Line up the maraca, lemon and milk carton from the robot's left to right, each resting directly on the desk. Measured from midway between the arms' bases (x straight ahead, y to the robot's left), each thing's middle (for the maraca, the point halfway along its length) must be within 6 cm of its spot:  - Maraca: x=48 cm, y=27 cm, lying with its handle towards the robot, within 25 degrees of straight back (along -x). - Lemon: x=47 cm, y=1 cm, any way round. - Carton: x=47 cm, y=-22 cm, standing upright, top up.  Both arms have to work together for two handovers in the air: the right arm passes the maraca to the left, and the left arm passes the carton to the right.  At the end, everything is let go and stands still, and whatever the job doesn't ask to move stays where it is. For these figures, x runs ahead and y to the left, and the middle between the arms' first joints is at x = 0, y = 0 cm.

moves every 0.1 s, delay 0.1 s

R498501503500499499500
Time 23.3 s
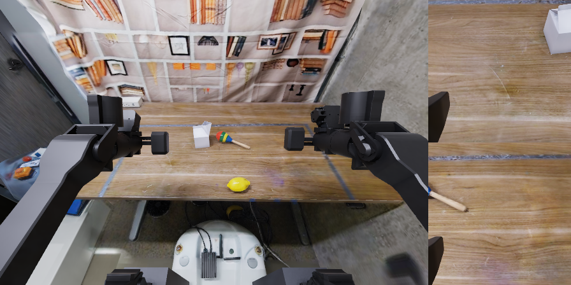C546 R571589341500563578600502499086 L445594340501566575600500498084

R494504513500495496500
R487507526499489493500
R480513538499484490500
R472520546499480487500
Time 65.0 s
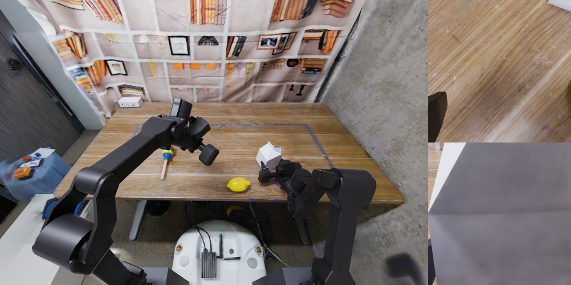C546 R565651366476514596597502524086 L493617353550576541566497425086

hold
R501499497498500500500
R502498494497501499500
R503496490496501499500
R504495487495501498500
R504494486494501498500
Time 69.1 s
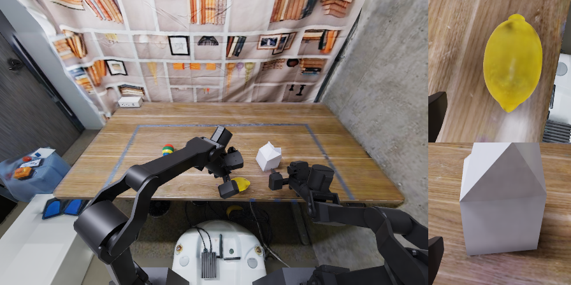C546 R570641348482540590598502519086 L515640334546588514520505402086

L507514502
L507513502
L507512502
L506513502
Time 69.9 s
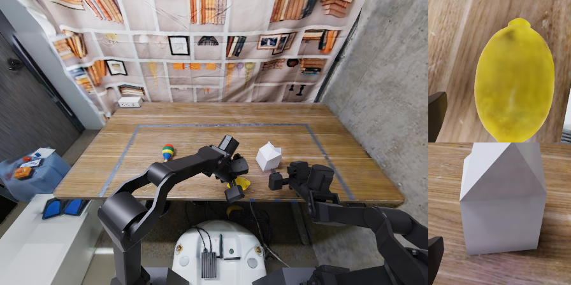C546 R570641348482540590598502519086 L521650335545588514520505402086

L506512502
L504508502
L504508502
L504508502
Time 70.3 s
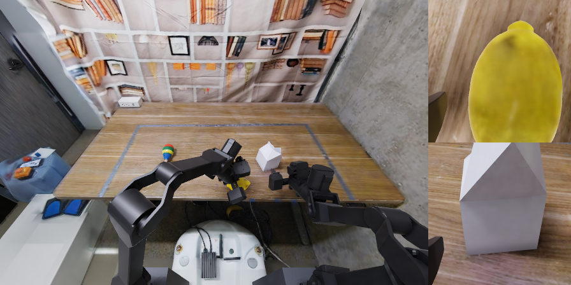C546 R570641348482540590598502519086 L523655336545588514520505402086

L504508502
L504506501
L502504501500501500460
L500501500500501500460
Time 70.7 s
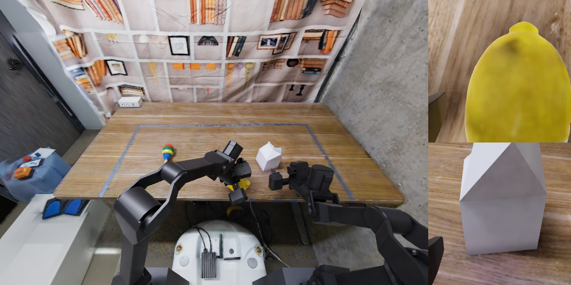C546 R570641348482540590598502519086 L525657336545588514520505402079

L499500500500500500463
L500500500500500500482
L500500500500500500484
L499501499500500500484
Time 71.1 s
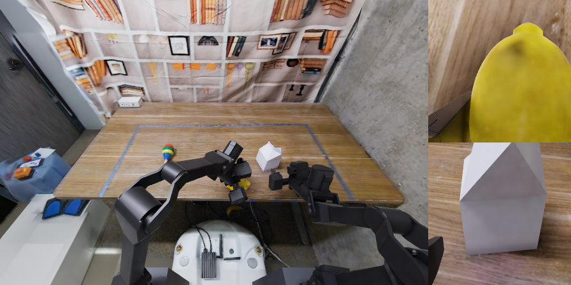C546 R570641348482540590598502519086 L525657336545588514520505402051

L500501500500500500484
L500495500
L500490500
L499486500
L499484500
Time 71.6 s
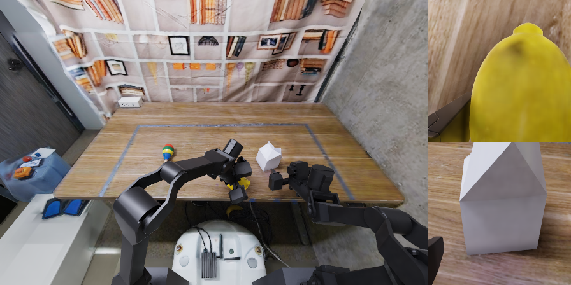C546 R570641348482540590598502519086 L525655336545588514520505402051

L500488500
L500492500
L500494500
L500496500
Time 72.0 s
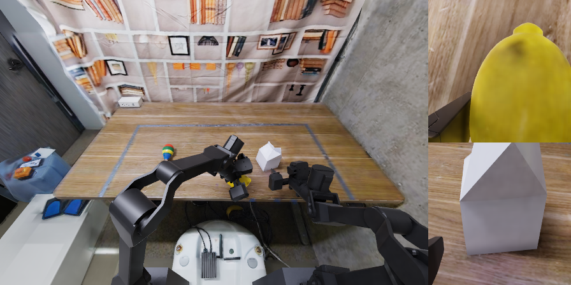C546 R570641348482540590598502519086 L525651336545588514520505402051

L500498500
hold
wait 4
L497499507
L489501525
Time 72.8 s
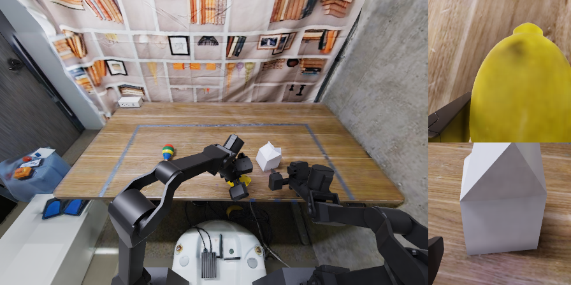C546 R570641348482540590598502519086 L525650337545588514520505402051

L477504547
L464506560
L458507560
L459507550
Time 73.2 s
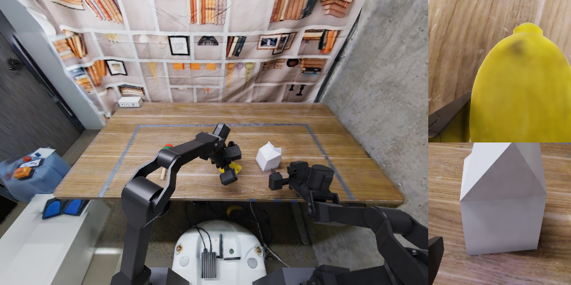C546 R570641348482540590598502519086 L515652355546588514521505402051

L472506531
L489502512
L499501502
hold
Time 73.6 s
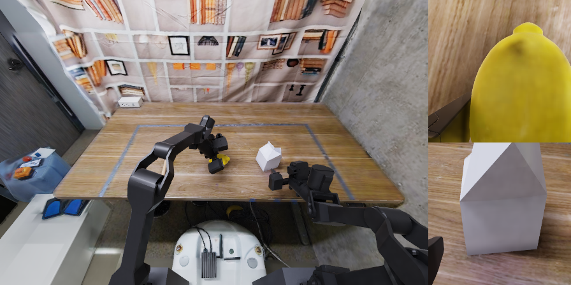C546 R570641348482540590598502519086 L505654366546588514520505402051

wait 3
L500503500
L500505500
L500507500
L500508500
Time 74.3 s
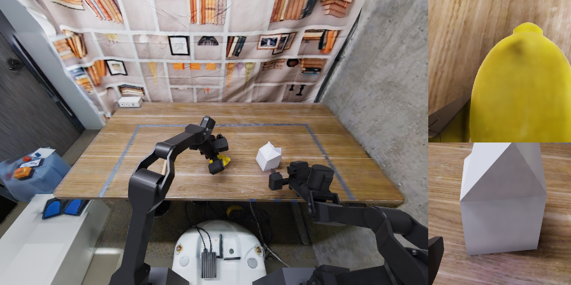C546 R570641348482540590598502519086 L506655366546588514520505402051

L500507500
L500505500
L500503500500500500536
L500501500500500500536
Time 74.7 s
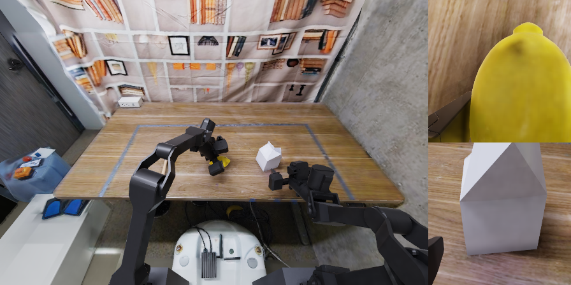C546 R570641348482540590598502519086 L506657366546588514520505402054

L500500500500500500529
L500500500500500500507
hold
hold
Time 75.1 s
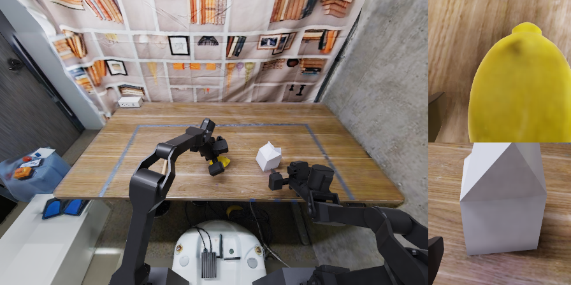C546 R570641348482540590598502519086 L506657366546588514520505402087

hold
L496496499
L493491498
L491488496
L492487495
L492488495
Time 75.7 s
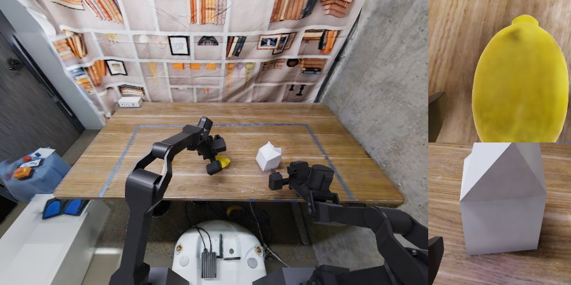C546 R570641348482540590598502519086 L503654365546588514520504402086

L491488495
L492488495
L493489495
L493489495
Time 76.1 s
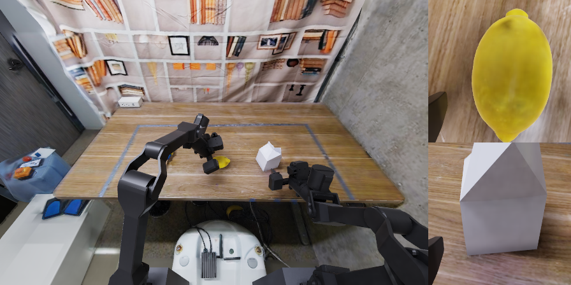C546 R570641348482540590598502519086 L500650364546588514520504402086

L493489494
L493488493
L493488493
L493489493
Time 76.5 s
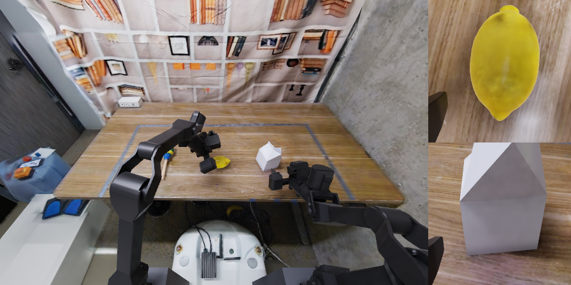C546 R570641348482540590598502519086 L497645361546588514520504402086

L495492494
L496493494
L497497496
L500498498
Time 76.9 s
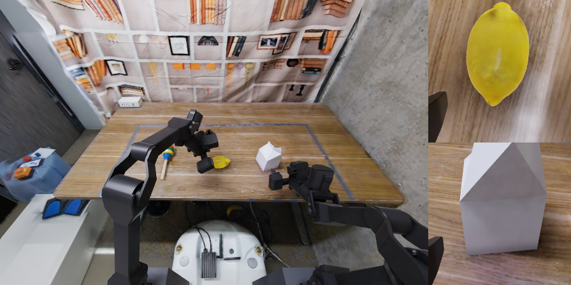C546 R570641348482540590598502519086 L495642359546588514520504402086

hold
hold
hold
hold
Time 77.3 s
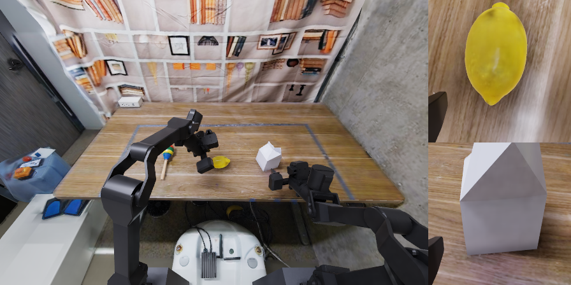C546 R570641348482540590598502519086 L495642359546588514520504402086

hold
hold
hold
hold
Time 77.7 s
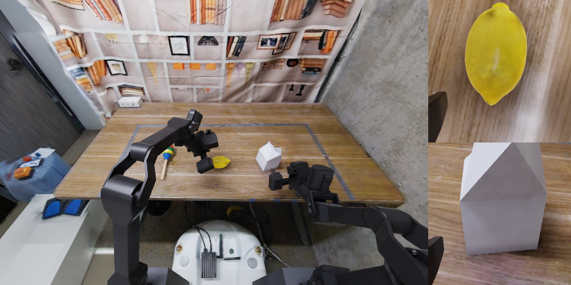C546 R570641348482540590598502519086 L495642359546588514520505402086

hold
hold
hold
hold
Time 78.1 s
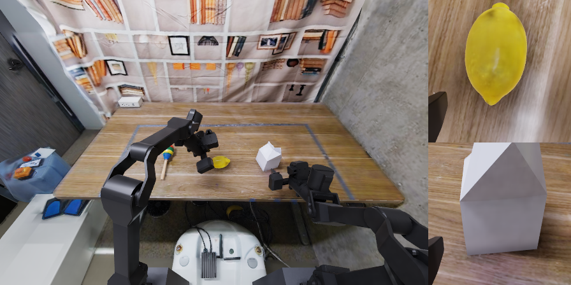C546 R570641348482540590598502519086 L495642359546588514520505402086

done
